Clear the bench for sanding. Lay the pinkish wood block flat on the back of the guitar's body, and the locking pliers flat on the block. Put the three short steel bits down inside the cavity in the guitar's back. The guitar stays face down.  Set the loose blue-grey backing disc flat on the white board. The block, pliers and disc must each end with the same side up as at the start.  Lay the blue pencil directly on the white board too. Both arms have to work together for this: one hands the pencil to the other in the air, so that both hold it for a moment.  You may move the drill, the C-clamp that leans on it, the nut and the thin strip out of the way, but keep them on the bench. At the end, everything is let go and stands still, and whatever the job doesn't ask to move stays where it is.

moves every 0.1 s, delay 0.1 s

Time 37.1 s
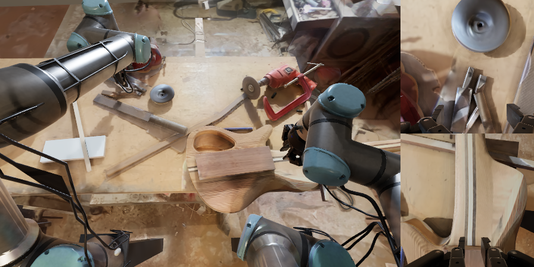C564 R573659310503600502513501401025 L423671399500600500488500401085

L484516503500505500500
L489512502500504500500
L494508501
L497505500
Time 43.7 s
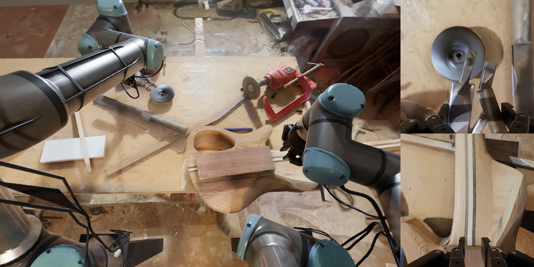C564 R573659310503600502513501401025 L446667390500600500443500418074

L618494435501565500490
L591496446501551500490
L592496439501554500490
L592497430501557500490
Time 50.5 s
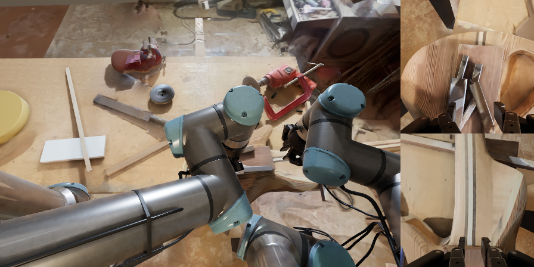C564 R573659310503600502513501401025 L523657305504600501471501596056

L483518561487469489500
L475521579484461485500
L464524596482454482500
L451525610481449479500
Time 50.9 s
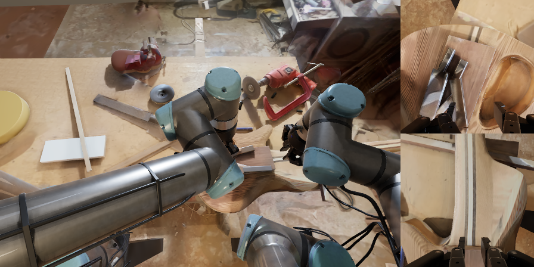C564 R573659310503600502513501401025 L519661320515599492447515584056

L457519588485459483500
L445518594485457481500
L430517599485456479500
L441513579489465483500
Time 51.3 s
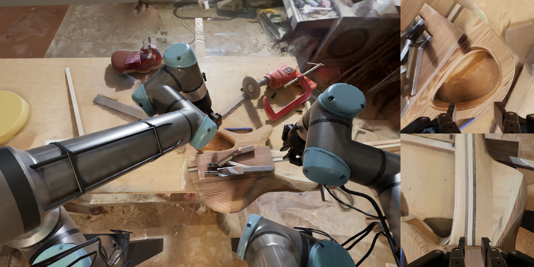C564 R573659310503600502513501401025 L508666344534593489424535556056

L425513586488461480500
L410513588489460478500
L425510569491468482500
L410510571491466480500
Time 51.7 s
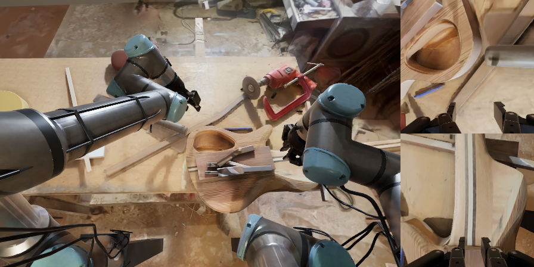C564 R573659310503600502513501401025 L489668365552585494419552526056

L401509566492466480500
L392508563492465479500
L392507556493467480500
L403506544495472482500
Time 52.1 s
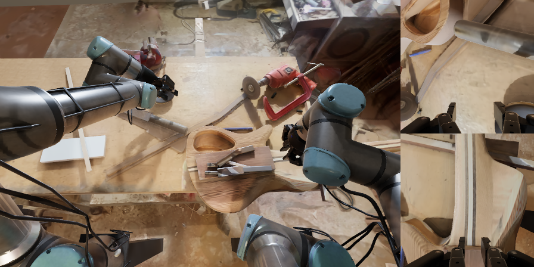C564 R573659310503600502513501401025 L466670381566575506425566500056

L425504531497479486500
L450503518498487491500
L470503510499493495500
L485502505499496497500
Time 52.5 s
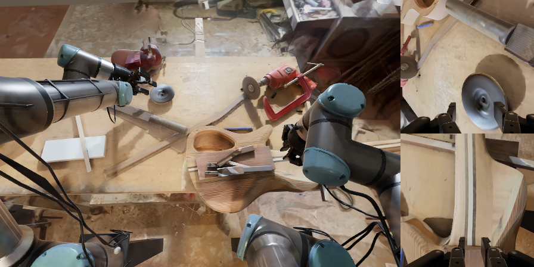C564 R573659310503600502513501401025 L449671388572568516434574486056

L493502502
L497502501
L499502500
L499502500
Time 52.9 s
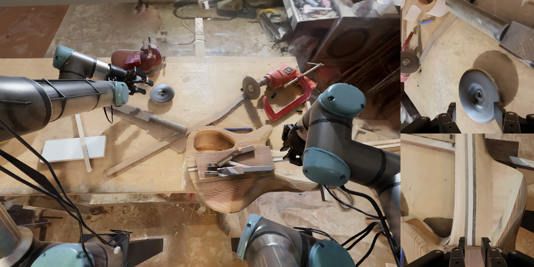C564 R573659310503600502513501401025 L447671388573567517435574485056

hold
hold
hold
hold
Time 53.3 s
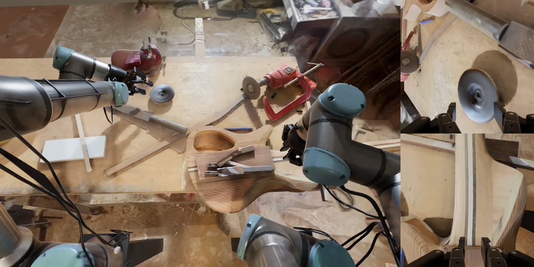C564 R573659310503600502513501401025 L447671388573567516435574485056

hold
L502506500
L504511500
L504514500
L505518500
L505521500
L505521500
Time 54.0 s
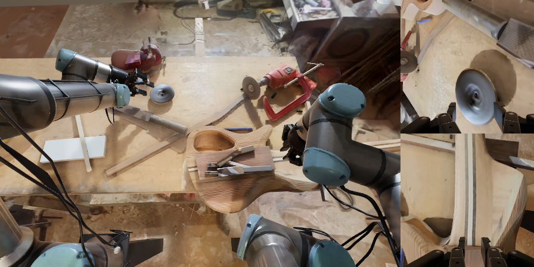C564 R573659310503600502513501401025 L448675389573567517435574485056

L508519500
L510517501
L512513501
L512510501
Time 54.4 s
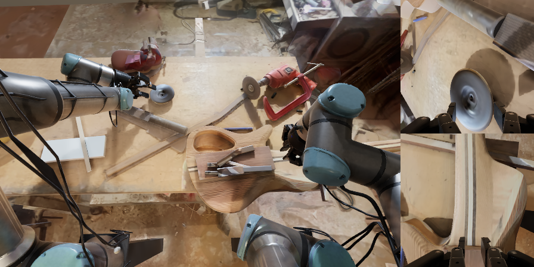C564 R573659310503600502513501401025 L450679389573567517435574485056

L512507502
L512505502
L509503501
L507501501
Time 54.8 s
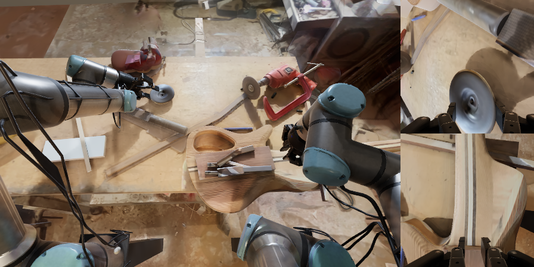C564 R573659310503600502513501401025 L453681389573567516435574485056

L505500501500500500460
L503500501500500500460
L502500501500500500460
hold
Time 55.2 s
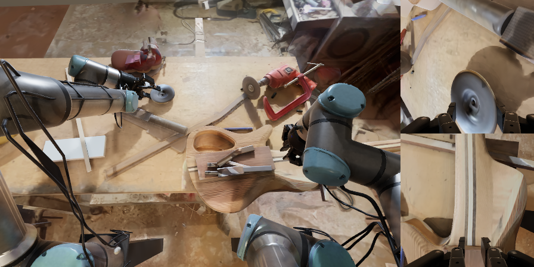C564 R573659310503600502513501401025 L454681390573567516435574485046

L501500500500500500460
L500500500500500500470
L500500500500500500484
L500500500500500500484
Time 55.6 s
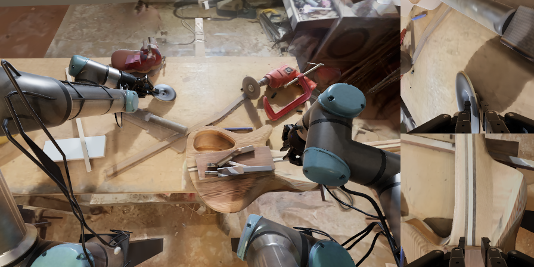C564 R573659310503600502513501401025 L454681390573567516435574485015

L500500500500500500485
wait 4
L500490500
L500480500
L500468500
L500457500
L500463500
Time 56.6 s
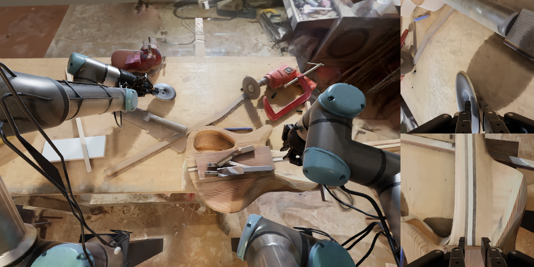C564 R573659310503600502513501401025 L454675390573567516435574484015

L500473500
L500483500
L500490500
L500494500
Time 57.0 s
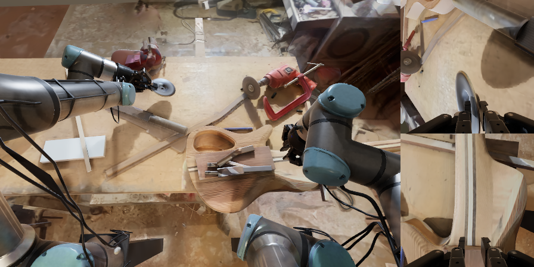C564 R573659310503600502513501401025 L454671389573567516435574484015

L500496500
L500497500
L500498501
hold
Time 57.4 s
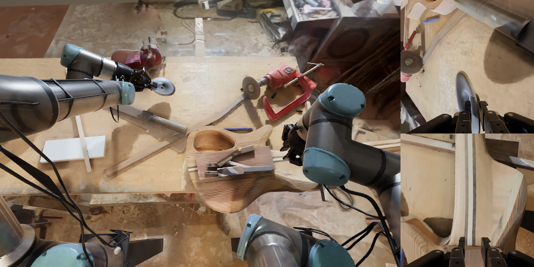C564 R573659310503600502513501401025 L454670389573567516435574485015

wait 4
L493502498500499500490
L473503495500494500490
L444505488501487500490
L410507477501478499490
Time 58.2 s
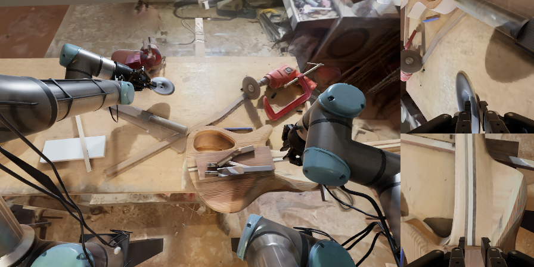C564 R573659310503600502513501401025 L451670389572567518435574483015

L378507463501469499490
L397506467501474499490
L382505452502468498490
L372504434502464498490
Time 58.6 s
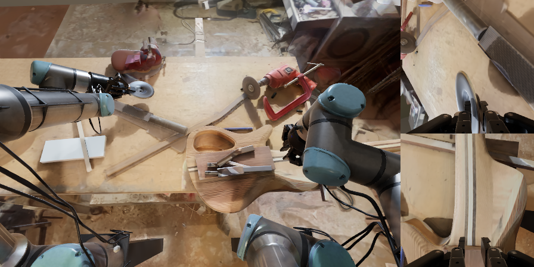C564 R573659310503600502513501401025 L425671382567566535441575470015

L396503443502470498490
L387501424502465497490
L419500440502474498490
L410498421503468497490
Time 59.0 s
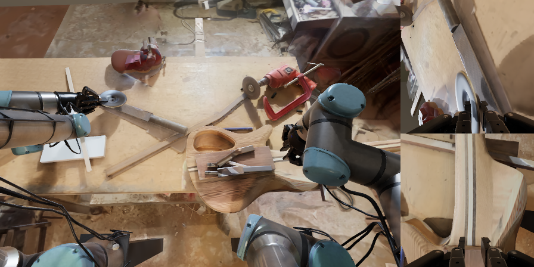C564 R573659310503600502513501401025 L398672367556564553453577457015

L408495404503464497490
L427496419503470498490
L428493407503467497490
L437491403504467497490
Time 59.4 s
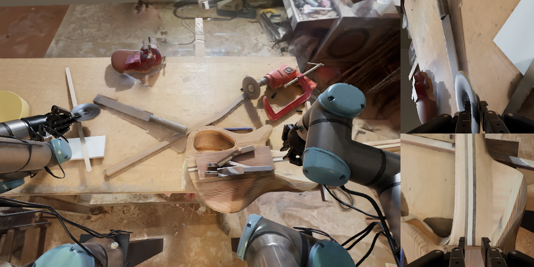C564 R573659310503600502513501401025 L376671345539561569469579447015

L444489400504467497490
L454489407504470498490
L468491426503476498490
L481494450502484499490
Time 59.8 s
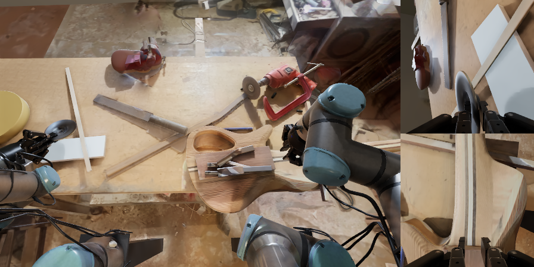C564 R573659310503600502513501401025 L365668325524558578483581444015

L490496470501490499490
L495498484500495500490
L498499492
L499500496
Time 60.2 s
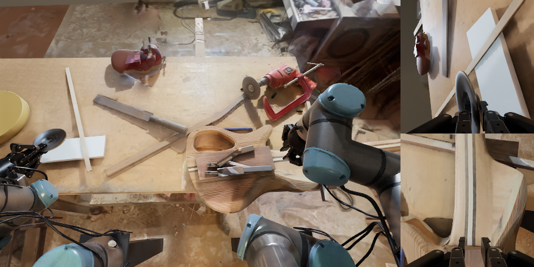C564 R573659310503600502513501401025 L362667318518558580488582444015

L500500497
hold
hold
hold
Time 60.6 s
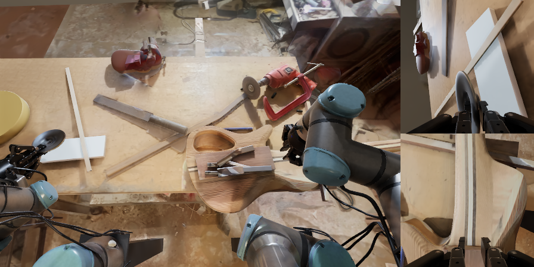C564 R573659310503600502513501401025 L362667317517558580488582443015

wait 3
L500506501
L500512502
L500518502
L500516501
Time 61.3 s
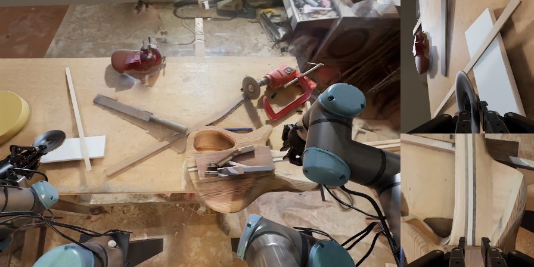C564 R573659310503600502513501401025 L362669317517558580488582443015

L500518501
L500519501
L501522501
L501518501
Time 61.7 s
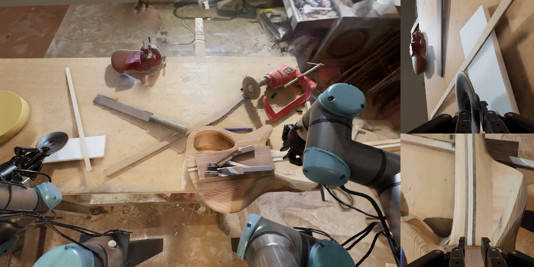C564 R573659310503600502513501401025 L362673318517558580488582443015

L500513501
L500509501
L500505501500500500531
L500503501500500500531
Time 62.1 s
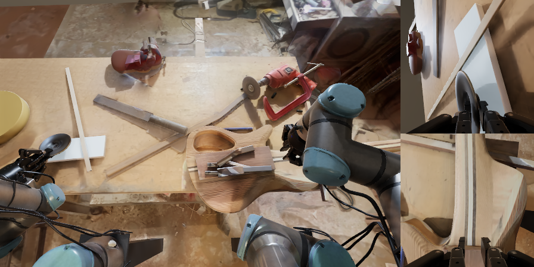C564 R573659310503600502513501401025 L362676318517558580488582443015

L500502501500500500531
L500501501500500500531
L500500501500500500527
L500500501500500500510
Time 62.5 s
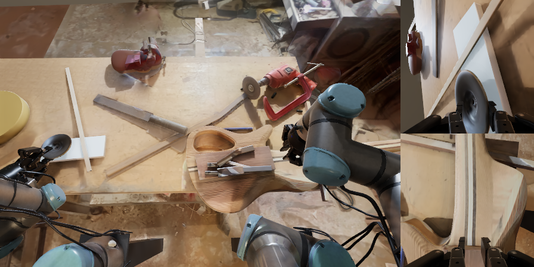C564 R573659310503600502513501401025 L362677318517558580488582443046

hold
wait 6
L499497494
L497495489
L496492484
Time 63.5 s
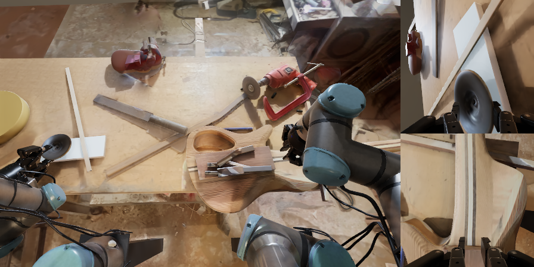C564 R573659310503600502513501401025 L362677318517558580488582443046

L496491480
L497492483
L497481485
L498470488
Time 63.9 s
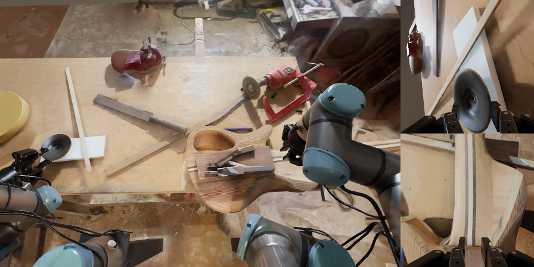C564 R573659310503600502513501401025 L361674314517558580488582443046

L498452490500500500484
L499438491500500500484
L500431493501500500484
L500428495
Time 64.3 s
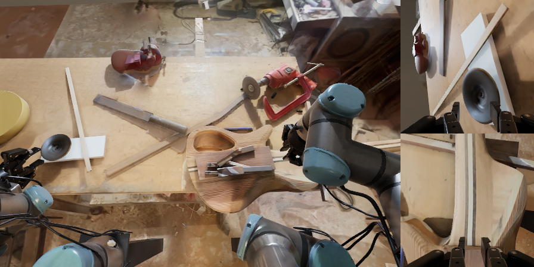C564 R573659310503600502513501401025 L361663311517558580488581443037

L500445497501500500493
L500462498
L500478499
L500489499
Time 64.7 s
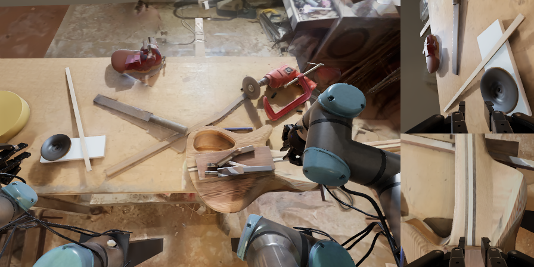C564 R573659310503600502513501401025 L361650311517557580488582444030

L500494500
L500497500
hold
hold
